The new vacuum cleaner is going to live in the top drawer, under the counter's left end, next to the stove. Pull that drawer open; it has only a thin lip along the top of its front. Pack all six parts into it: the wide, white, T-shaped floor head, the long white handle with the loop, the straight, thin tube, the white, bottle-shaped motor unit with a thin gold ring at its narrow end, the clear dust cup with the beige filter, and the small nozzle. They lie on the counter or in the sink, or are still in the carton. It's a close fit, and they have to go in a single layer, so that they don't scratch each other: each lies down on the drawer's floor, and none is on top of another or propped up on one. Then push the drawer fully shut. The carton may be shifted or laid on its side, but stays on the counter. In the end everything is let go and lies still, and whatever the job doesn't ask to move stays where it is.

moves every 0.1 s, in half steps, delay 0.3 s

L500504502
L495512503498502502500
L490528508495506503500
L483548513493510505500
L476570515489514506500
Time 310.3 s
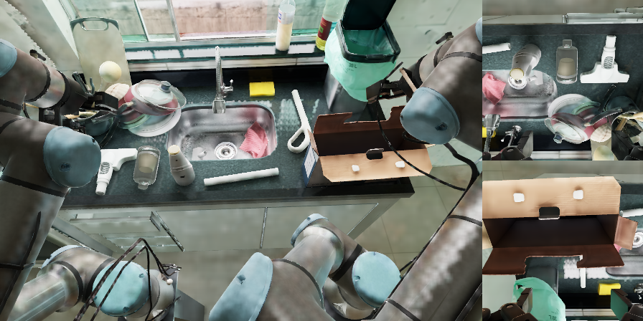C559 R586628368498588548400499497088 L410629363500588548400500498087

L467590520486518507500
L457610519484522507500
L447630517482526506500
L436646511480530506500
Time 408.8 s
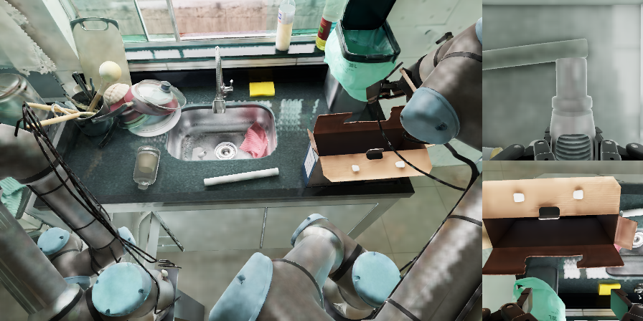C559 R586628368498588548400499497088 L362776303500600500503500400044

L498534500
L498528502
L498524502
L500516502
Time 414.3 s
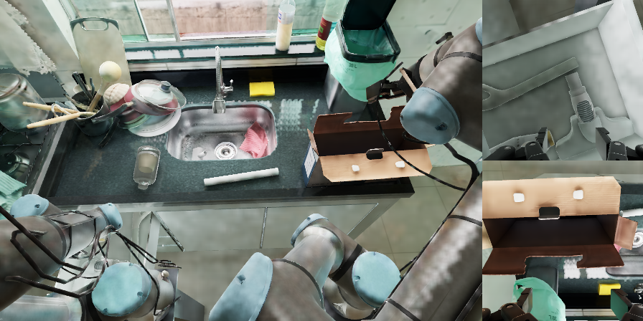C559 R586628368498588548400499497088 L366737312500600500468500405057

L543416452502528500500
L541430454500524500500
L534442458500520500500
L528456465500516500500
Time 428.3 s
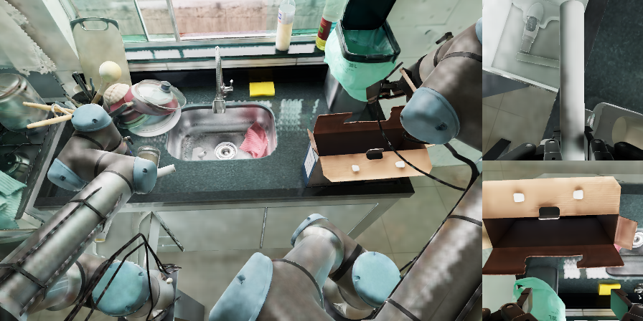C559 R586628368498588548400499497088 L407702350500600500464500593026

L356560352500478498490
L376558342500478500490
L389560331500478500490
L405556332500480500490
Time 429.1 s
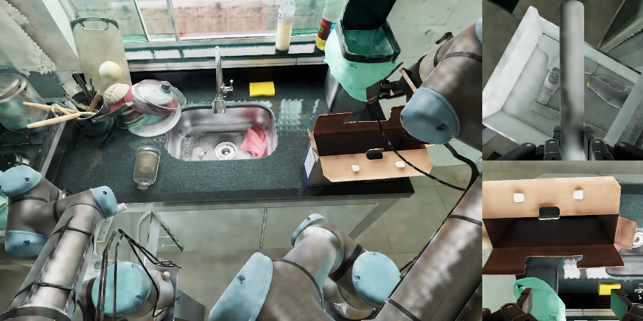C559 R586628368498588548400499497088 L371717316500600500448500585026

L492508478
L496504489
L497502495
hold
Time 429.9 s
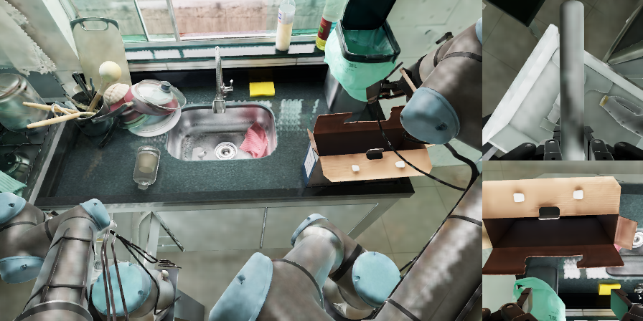C559 R586628368498588548400499497088 L366721304500600500443500582026

L501502504
L500512510
L497526522
L495544532
L495566540500498500490
L496584546
L499600551500494500490
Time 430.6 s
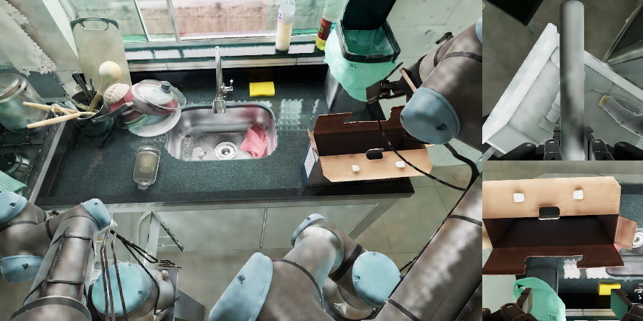C559 R586628368498588548400499497088 L366722305500600500443500582026

L504614550500494500490
L511622545500494500490
L516628538500494500490
L523628527500494500490
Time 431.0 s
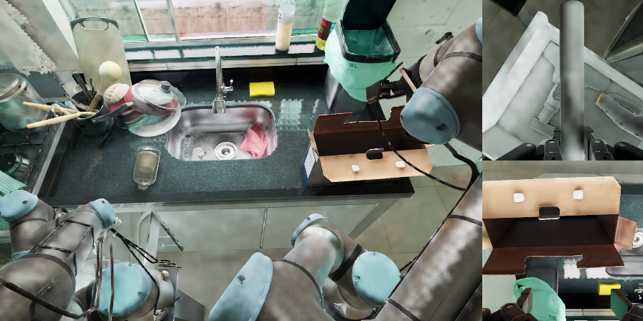C559 R586628368498588548400499497088 L365731311500600500442500582026

L529626518500494500490
L533620507500494500490
L535610499500494500490
L535598491500494500490
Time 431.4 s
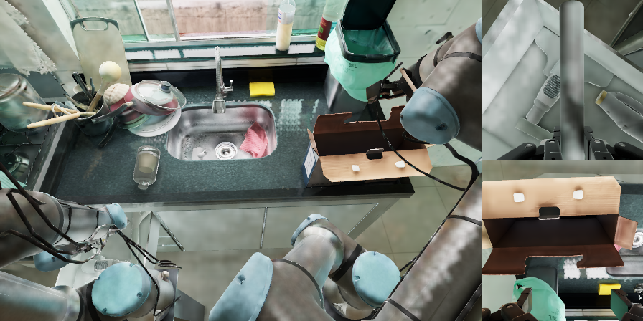C559 R586628368498588548400499497088 L366746316500600500440500580026

L534584487
L530568484
L526552485500496500490
L519536488
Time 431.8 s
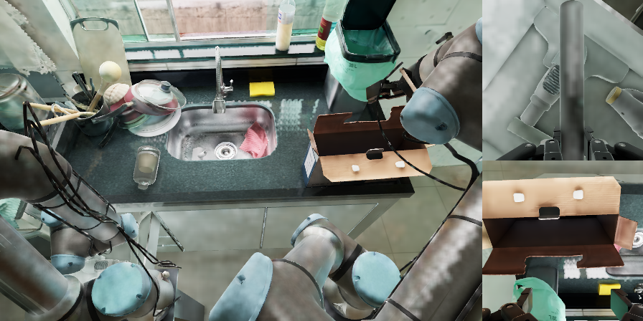C559 R586628368498588548400499497088 L370760316500600500438500579026

L512522492
L507512495
L505506497
L502504498
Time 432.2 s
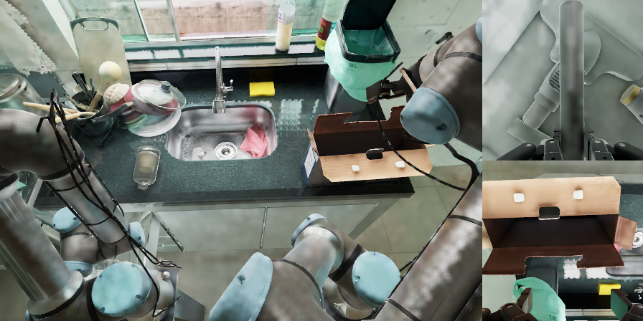C559 R586628368498588548400499497088 L373767315500600500437500578026

hold
hold
hold
L512502503495486493490
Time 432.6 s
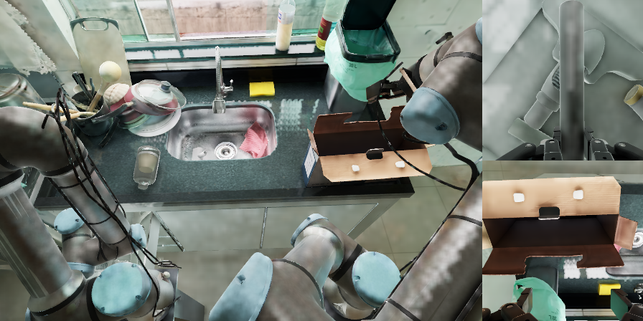C559 R586628368498588548400499497088 L374768314500600500436500577026

L522506505489472483490
L533508507485460476490
L539510510482452471490
L543510509480446469490
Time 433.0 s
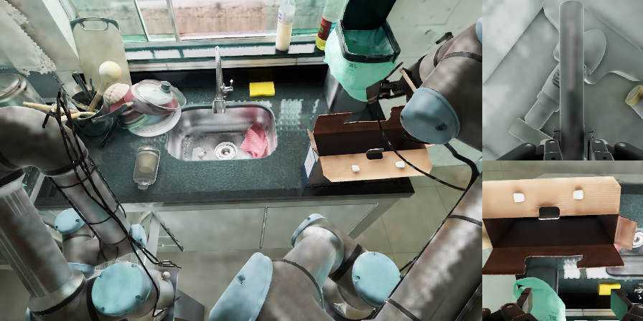C559 R586628368498588548400499497088 L374768314501600499435501576026

L545510510478444469490
L545508510478444469490
L545508510479444467490
L545508512480444469490
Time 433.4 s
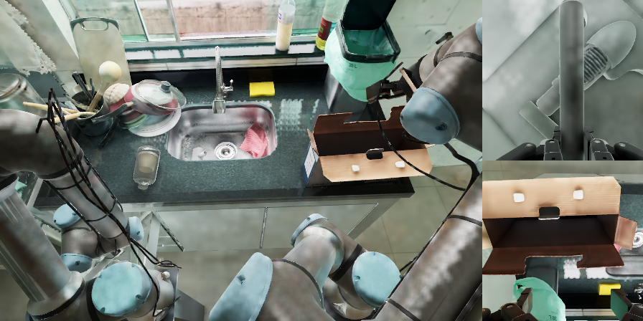C559 R586628368498588548400499497088 L379770315512599493423514563026

L547510512482446470490
L539510508485456474490
L539510508491460478490
L540510506494462480490
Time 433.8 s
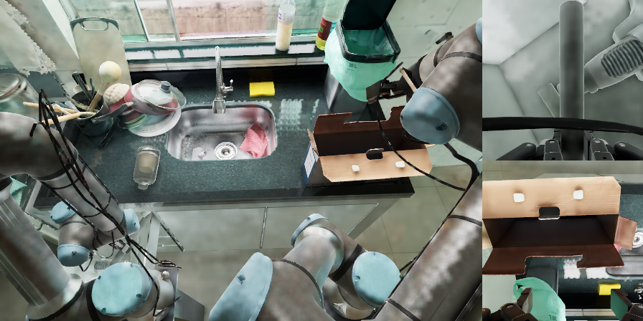C559 R586628368498588548400499497088 L384771316527596489414529542026

L541512507496462483490
L535510508497468485490
L536510506497466485490
L538512506498462483490
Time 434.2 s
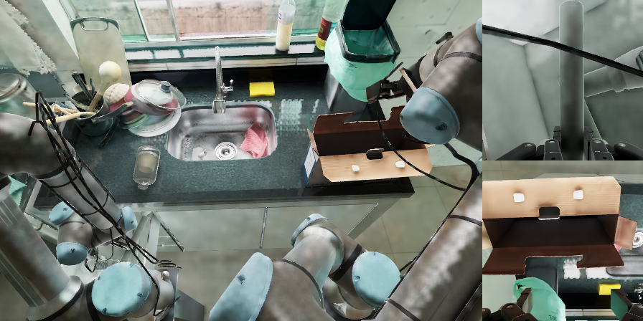C559 R586628368498588548400499497088 L389772316539592490412540524026

L536512506498464483490
L536518504499468485490
L534522503498474489490
L534528503500480492490
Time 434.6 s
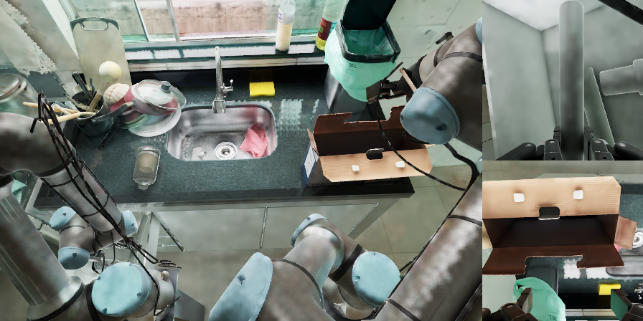C559 R586628368498588548400499497088 L395774317546589496412547509026

L528530502499486496490
L522530503498492498490
L514526501
L508522502
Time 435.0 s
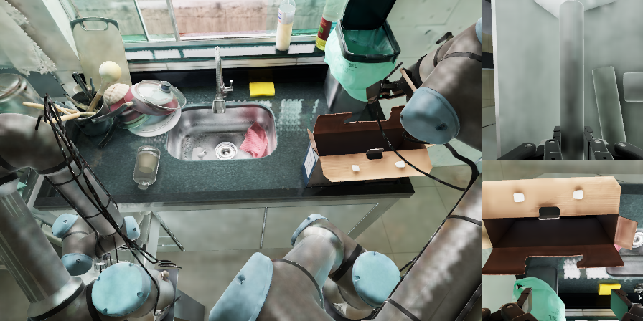C559 R586628368498588548400499497088 L398777318550587500413550500026

L504514501
L502510502
L500504502502500500514
L499502504502500500510
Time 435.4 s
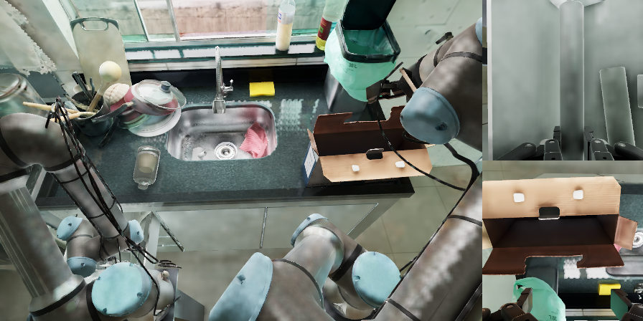C559 R586628368498588548400499497088 L400780318551586501414551498026

L499500504502500500510
L500500502500500500510
L500500502500500500508
hold
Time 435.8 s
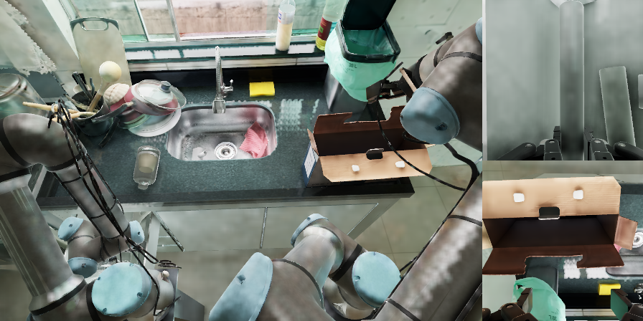C559 R586628368498588548400499497088 L400781318551586501414551498027

hold
hold
hold
hold
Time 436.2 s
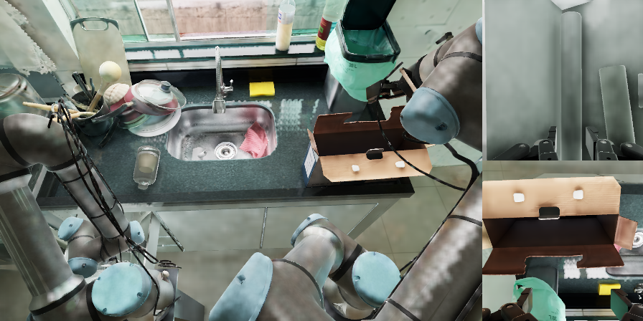C559 R586628368498588548400499497088 L400781318551586501414551498036

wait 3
L494490499
L488480499
L486474499
L480468498
L478464497
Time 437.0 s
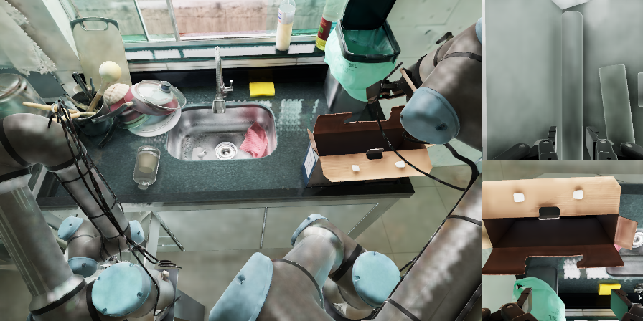C559 R586628368498588548400499497088 L400780318551586501414551498036

L477462495
L476460497
L476460497
L476460497
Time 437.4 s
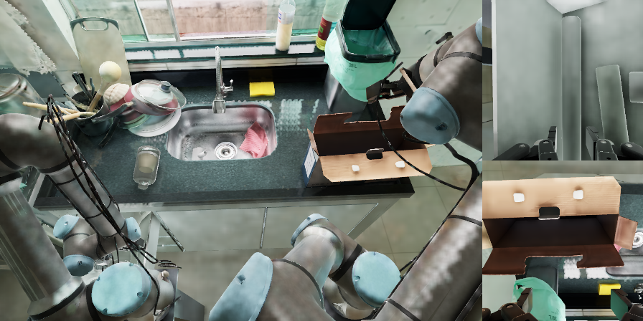C559 R586628368498588548400499497088 L398777318551586501414551498036

L480470498
L486480497
L492488498
L496494499
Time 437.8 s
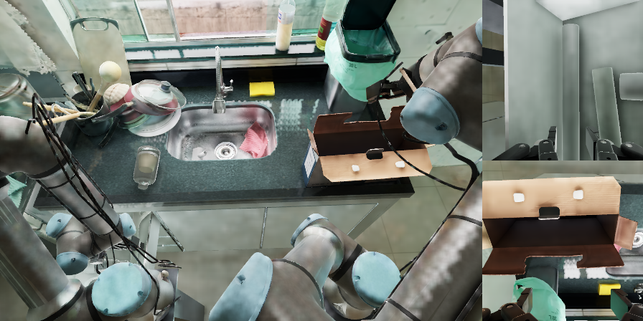C559 R586628368498588548400499497088 L395772318551586501414551498036

L498498500
hold
hold
hold
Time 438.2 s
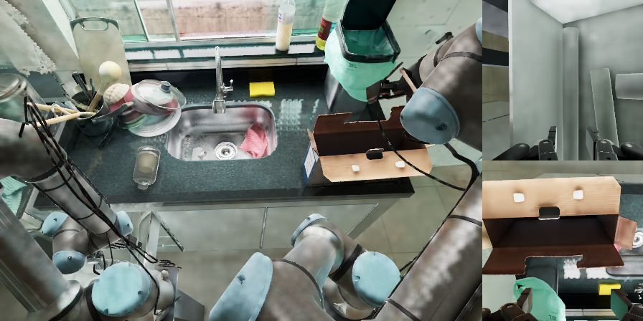C559 R586628368498588548400499497088 L394770318551586501414551498036

L498498500502502500500
L493488503503508503500
L486476507509518506500
L479458512514530511500
L472442514519544514500
L466424517524558520500
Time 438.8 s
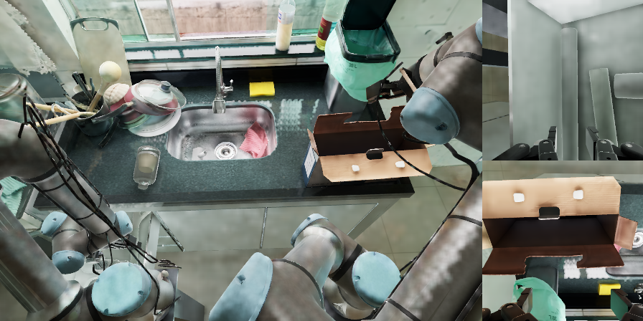C559 R586628368498588548400499497088 L394770318550586501414550499036

L462406516527570524500
L461392512529580527500
L460380506531588529500
L462372498530594531500
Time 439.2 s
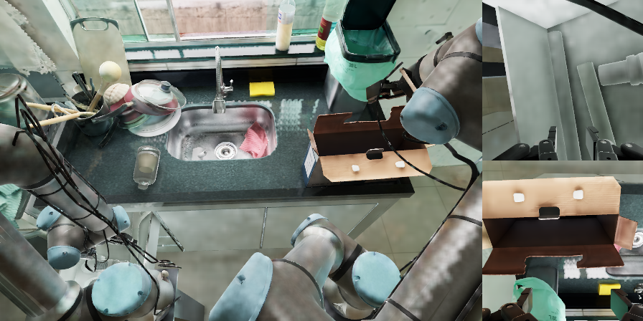C559 R586628368498588548400499497088 L390763320545589500412545517036

L463366490530598531500
L465364480528602533500
L469364471526602532500
L471370463522602531500
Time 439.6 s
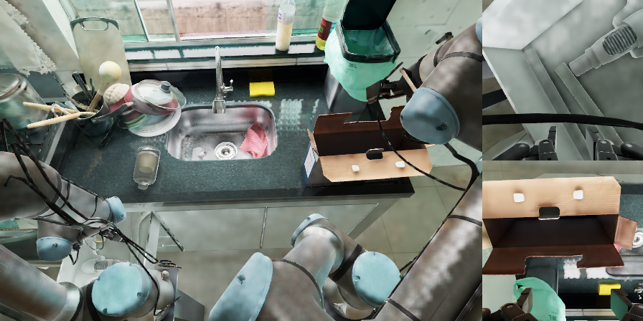C559 R586628368498588548400499497088 L385749321534594498420530552036

L475378456520598531500
L478390450516594530500
L480402449513586527500
L484416450509578524500
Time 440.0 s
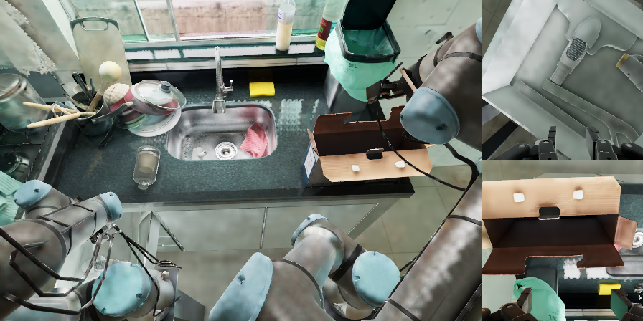C559 R586628368498588548400499497088 L381733318520598498446513583036

L487432454508566522500
L490446461504554517500
L492462470503538513500
L496478479502526509500
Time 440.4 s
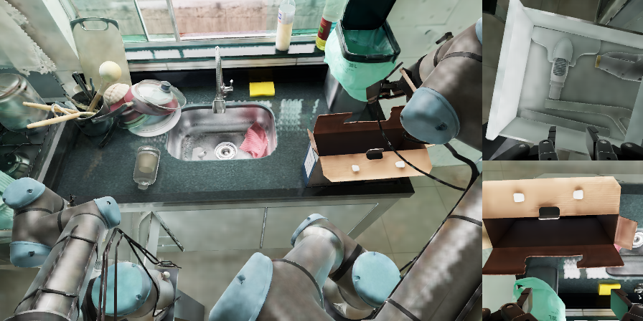C559 R586628368498588548400499497088 L378720312507600499478503598036

L499488487501514504500
L499496494500508502500
hold
hold
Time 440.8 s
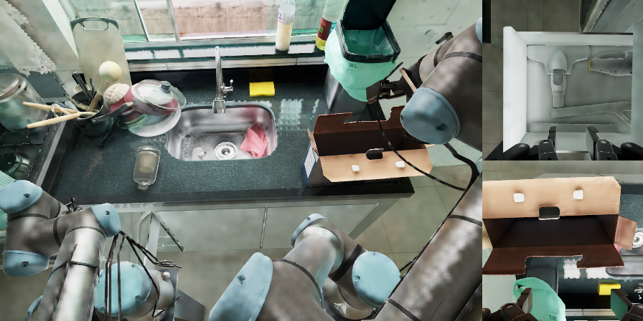C559 R586628368498588548400499497088 L377715309501600500496500600036

hold
hold
L503498507500504500500
L503492523500516500500
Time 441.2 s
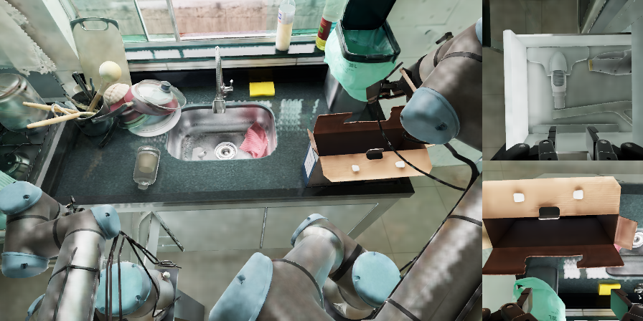C559 R586628368498588548400499497088 L377715308500600500499500600036

L506480550500532500500
L509468584500554500500
L515458620500574500500
L526450653502594500500
L539448680502610500500
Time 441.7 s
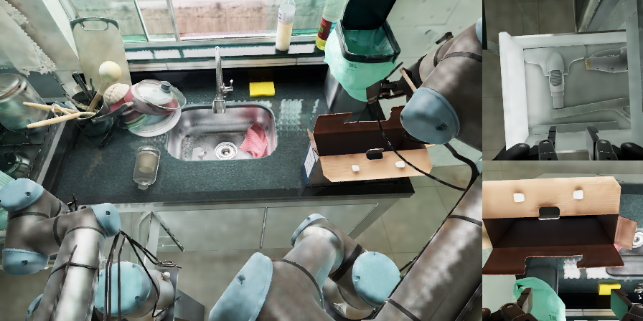C559 R586628368498588548400499497088 L378714310500600499505501600036

L555448702502622500500
L572452716500632500500
L589460722500634500500
L606468719500634500500
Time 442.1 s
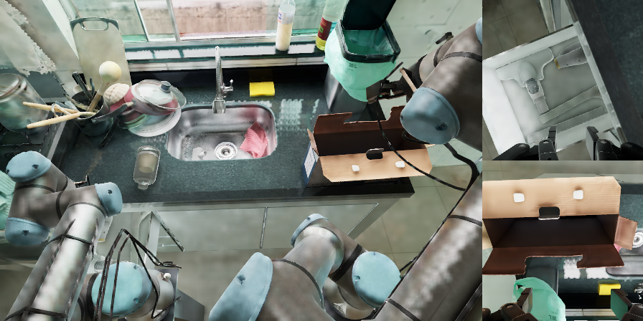C559 R586628368498588548400499497088 L380708327500600500540500592036

L617478709500628500500
L621486690500618500500
L616494666500604500500
L602498634500586498500
